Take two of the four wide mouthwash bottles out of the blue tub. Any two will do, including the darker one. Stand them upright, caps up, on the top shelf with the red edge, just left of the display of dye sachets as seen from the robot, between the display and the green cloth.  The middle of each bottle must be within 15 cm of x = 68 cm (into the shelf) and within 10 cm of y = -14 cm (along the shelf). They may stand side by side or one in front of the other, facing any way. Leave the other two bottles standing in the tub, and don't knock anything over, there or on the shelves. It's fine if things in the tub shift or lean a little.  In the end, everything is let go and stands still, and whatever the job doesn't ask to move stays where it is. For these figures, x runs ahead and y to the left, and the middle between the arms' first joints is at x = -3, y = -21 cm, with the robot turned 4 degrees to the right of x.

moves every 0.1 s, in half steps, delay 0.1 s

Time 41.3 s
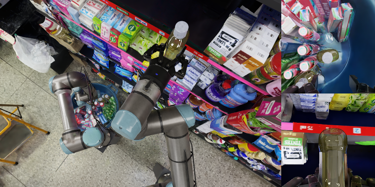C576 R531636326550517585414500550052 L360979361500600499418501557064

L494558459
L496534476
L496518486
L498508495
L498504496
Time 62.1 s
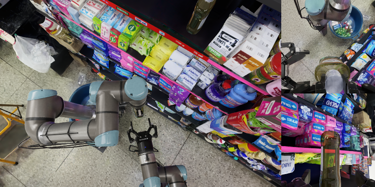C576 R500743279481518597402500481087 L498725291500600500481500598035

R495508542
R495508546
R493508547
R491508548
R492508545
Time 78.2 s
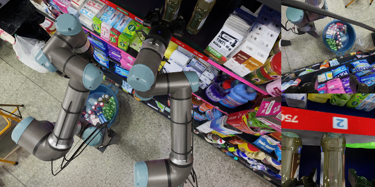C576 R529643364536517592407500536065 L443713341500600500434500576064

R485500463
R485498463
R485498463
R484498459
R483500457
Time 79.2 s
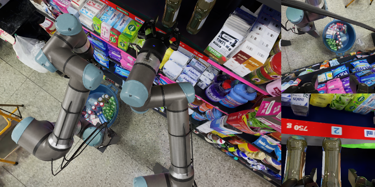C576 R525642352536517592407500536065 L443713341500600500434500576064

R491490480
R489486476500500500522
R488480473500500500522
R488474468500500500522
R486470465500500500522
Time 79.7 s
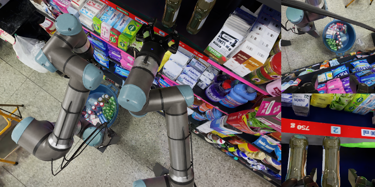C576 R523640349536517592407500536069 L443713341500600500434500576064

R485470463500500500515
R488474468
R491480475
R495488485
R498492490
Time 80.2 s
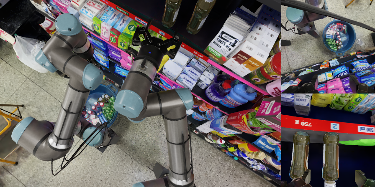C576 R522636344536517592407500536087 L443713341500600500434500576064

R498496495
R498498496
hold
hold
hold
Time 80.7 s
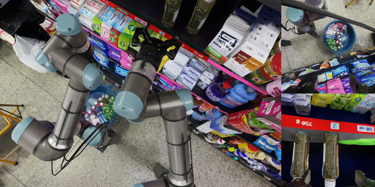C576 R521636343536517592407500536087 L443713341500600500434500576064

hold
hold
hold
hold
hold
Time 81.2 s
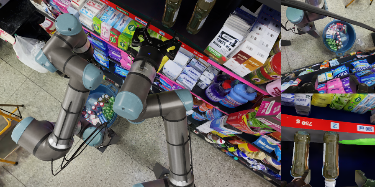C576 R521635343536517592407500536087 L443713341500600500434500576064

hold
hold
hold
hold
hold
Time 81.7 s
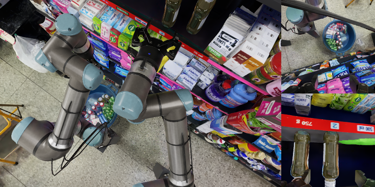C576 R521635343536517592407500536087 L443713341500600500434500576064

done
